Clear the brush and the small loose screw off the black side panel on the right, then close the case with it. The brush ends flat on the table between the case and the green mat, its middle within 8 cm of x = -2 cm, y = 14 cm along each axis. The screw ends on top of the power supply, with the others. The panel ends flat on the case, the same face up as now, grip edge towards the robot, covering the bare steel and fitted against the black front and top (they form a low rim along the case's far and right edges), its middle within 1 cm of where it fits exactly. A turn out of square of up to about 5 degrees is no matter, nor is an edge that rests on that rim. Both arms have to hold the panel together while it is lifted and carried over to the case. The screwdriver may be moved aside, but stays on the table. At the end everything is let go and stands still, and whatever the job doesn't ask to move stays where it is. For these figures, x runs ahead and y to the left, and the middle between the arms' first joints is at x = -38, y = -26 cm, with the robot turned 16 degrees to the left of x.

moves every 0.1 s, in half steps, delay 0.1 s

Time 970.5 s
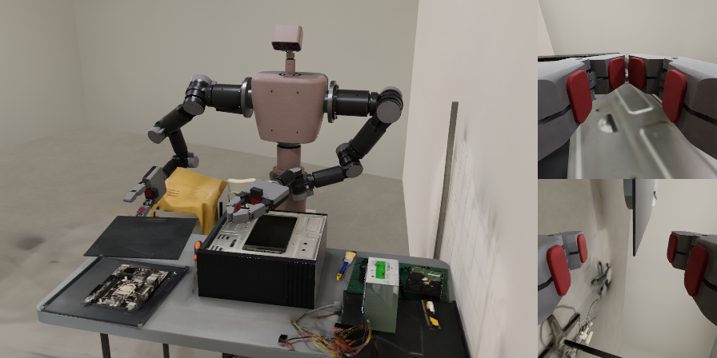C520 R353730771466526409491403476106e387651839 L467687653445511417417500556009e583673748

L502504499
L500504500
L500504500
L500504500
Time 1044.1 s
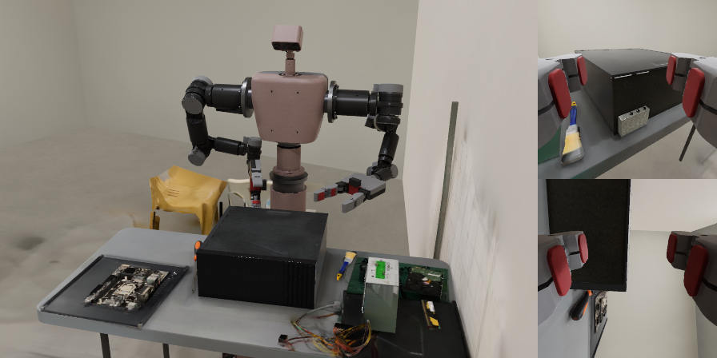C520 R488692709506503400501400497106e429672828 L553687689429504429429500571106e634645809

hold
hold
hold
hold
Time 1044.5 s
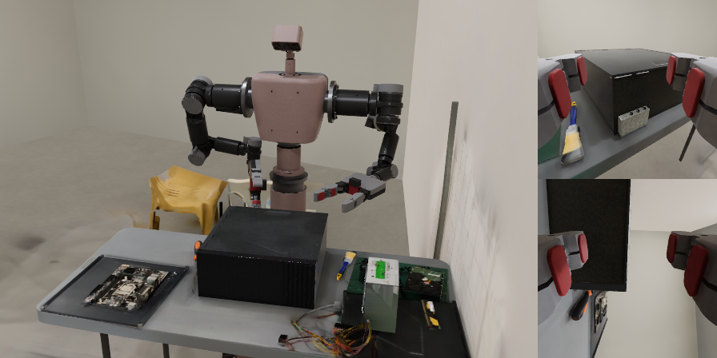C520 R488692709506503400501400497106e429672828 L554687689429504429429500571106e634645809

hold
hold
hold
hold
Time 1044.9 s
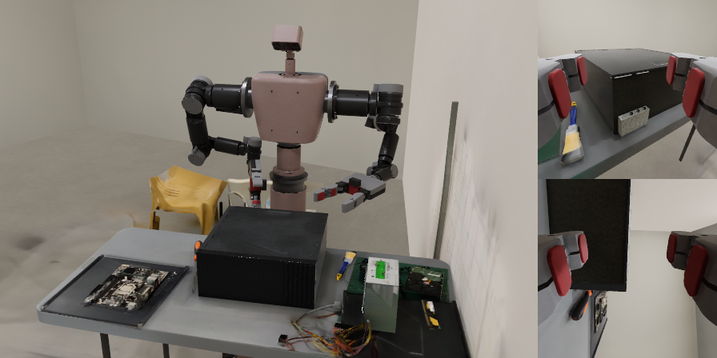C520 R488692709506503400501400497106e429672828 L554687689429504429429500571106e634645809

hold
hold
hold
hold
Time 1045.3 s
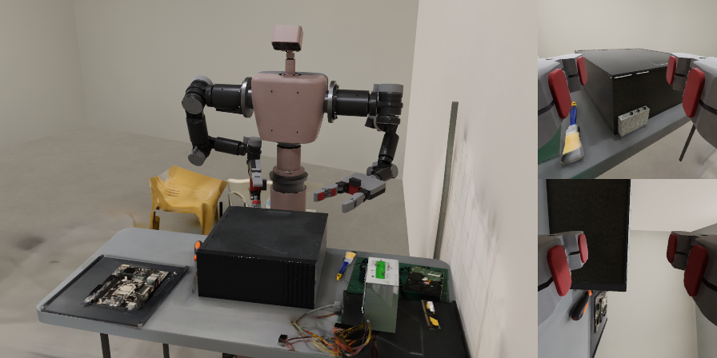C520 R488692709506503400501400497106e429672828 L554687689429504429429500571106e634645809

done
